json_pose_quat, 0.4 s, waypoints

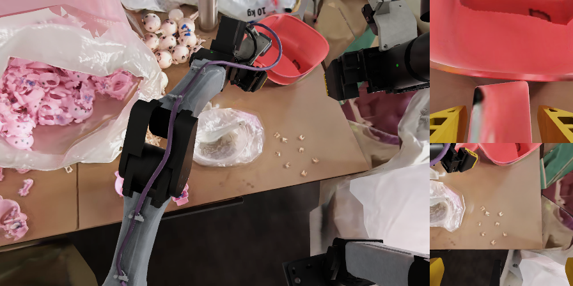R 270 -259 310, 46 0 -89, 0 -100 0, 93. L 511 -157 57, 39 -57 -72, -82 -57 1, 53. Camera 10 42 727, 42 -9 -90, -20 -98 0
{"right": {"position": [0.270, -0.259, 0.310], "rotation": [0.002, -0.972, 0.002, -0.236], "gripper": 0.093}, "left": {"position": [0.511, -0.157, 0.057], "rotation": [0.175, 0.824, -0.427, 0.329], "gripper": 0.053}}

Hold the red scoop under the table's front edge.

{"left": {"position": [0.510, -0.156, 0.056], "rotation": [0.173, 0.827, -0.424, 0.327], "gripper": 0.000}}
